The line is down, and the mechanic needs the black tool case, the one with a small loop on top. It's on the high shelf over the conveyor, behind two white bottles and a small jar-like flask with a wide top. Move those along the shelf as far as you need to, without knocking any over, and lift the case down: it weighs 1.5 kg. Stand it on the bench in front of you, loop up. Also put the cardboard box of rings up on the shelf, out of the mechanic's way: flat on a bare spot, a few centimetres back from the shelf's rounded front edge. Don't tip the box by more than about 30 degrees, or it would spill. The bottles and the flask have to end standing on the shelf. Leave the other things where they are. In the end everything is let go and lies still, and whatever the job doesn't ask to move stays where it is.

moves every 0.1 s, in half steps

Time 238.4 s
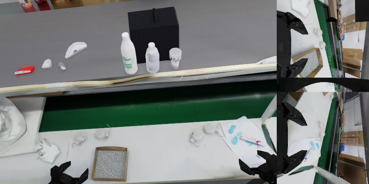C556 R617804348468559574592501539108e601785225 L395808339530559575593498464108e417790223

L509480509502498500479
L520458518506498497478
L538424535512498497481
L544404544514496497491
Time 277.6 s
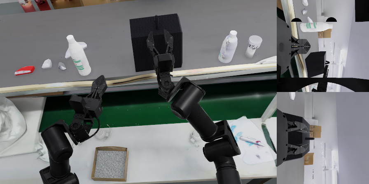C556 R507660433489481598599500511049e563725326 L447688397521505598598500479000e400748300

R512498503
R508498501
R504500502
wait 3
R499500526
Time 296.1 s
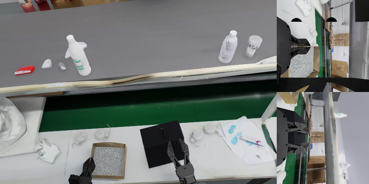C556 R523773357475486596597501525047e615780259 L409805345504538593600500495003e417776201

hold
L505472508
L507448513
L511404527504500502498
L513380533
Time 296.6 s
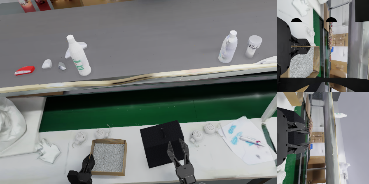C556 R523772357475486596597501525047e615780259 L411794348504538592600498496003e414777205

L518360538508502503498
L516356539508500503498
L516358537506498503498e451530619
L518350536509500505498
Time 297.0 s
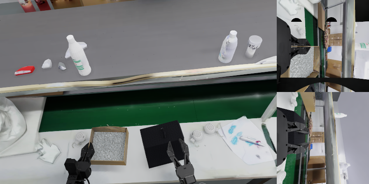C556 R523772357475486596597501525047e615780259 L416768355505537593600498495003e403780222

L519348534509500505498
L517352530508498503498
L521356528506496501498
L527364526
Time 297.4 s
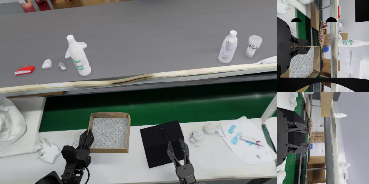C556 R523772357475486596597501525047e615780259 L422740360504534594600499496003e387767245

L532370523502496502498
L532370521
L536370519
L534368519504496502498
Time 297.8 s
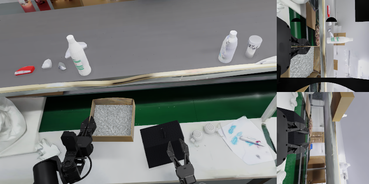C556 R523772357475486596597501525047e615780259 L431714363503533594600499497003e375734253

L534366519504494502498
L534368521504494502498
L532374539504494502498
L533382555504496502498
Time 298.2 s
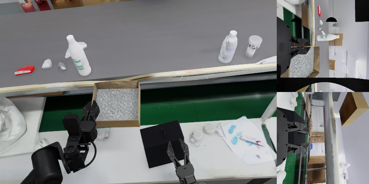C556 R523772357475486596597501525047e615780259 L439692368501532595600500499003e377705254

L528414584
L522438604502494500498
L514474623500494500498
L513492633502496500498
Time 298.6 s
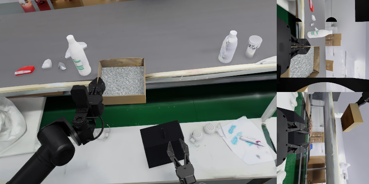C556 R523772357475486596597501525047e615780259 L446679390499531595600501501003e391682265

L506510640500494498498
L506514640
L505514638
L503512638500494500498
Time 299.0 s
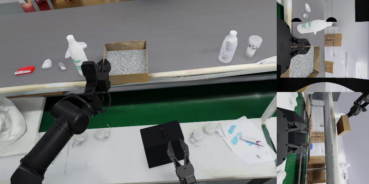C556 R523772357475486596597501525047e615780259 L448682418497532595600500503003e405677282

L505512638
L507508638
L499518615500496500498
L495528593498494498498
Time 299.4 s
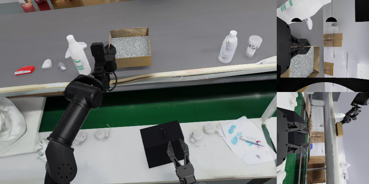C556 R523772357475486596597501525047e615780259 L451686442496532595600500504003e423679300

L492542559494496499498
L493552535494496499498
L490546517494498499498
L495540509494500501498
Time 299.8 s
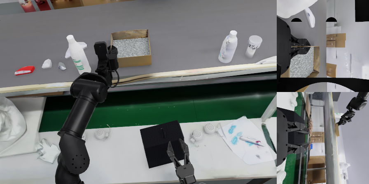C556 R523772357475486596597501525047e615780259 L451696449495537593600500505003e429684307

L496518504
L496504502
hold
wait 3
L498500500500498500526
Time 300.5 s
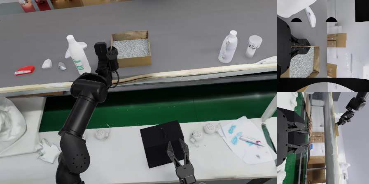C556 R523772357475486596597501525047e615780259 L451698449495537593600500505003e429685307

L498500500500498500526
L500500500500500500522
L502502500500500500509
hold
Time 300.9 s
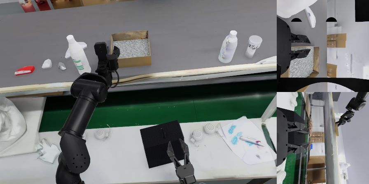C556 R523772357475486596597501525047e615780259 L450697449494537593600500506028e429685307

hold
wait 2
L500480484
L501460470504500500500
L504440439510502499500
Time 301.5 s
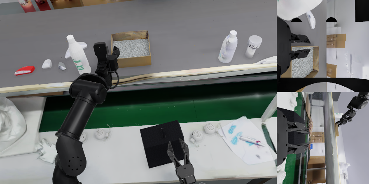C556 R523772357475486596597501525047e615780259 L450693445494536593600500507028e425683303

L508440415510502501500
L512452394510502501500
L517460388510502501500
L515478408508504499500
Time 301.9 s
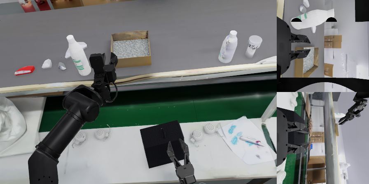C556 R523772357475486596597501525047e615780259 L450686428493530595600500508028e411679291

L516480432506504501500
L507490467
L505492489
L500496498
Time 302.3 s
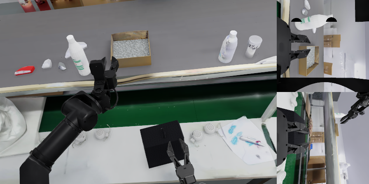C556 R523772357475486596597501525047e615780259 L452684420494528596600500506028e406679286

hold
L498496498
L498496500
hold
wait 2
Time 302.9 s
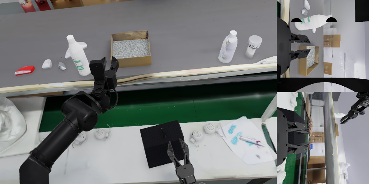C556 R523772357475486596597501525047e615780259 L452684419494528596600500506028e406678286

hold
hold
hold
hold
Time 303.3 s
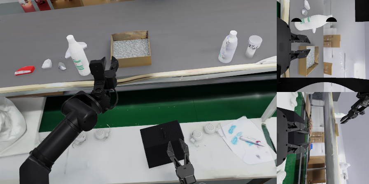C556 R523772357475486596597501525047e615780259 L452684420494528596600500506028e406678286

hold
hold
hold
hold
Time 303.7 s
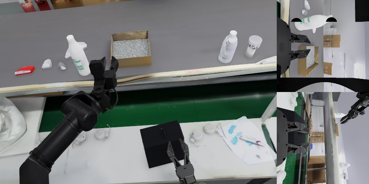C556 R523772357475486596597501525047e615780259 L452684420494528596600500506028e406678286

done
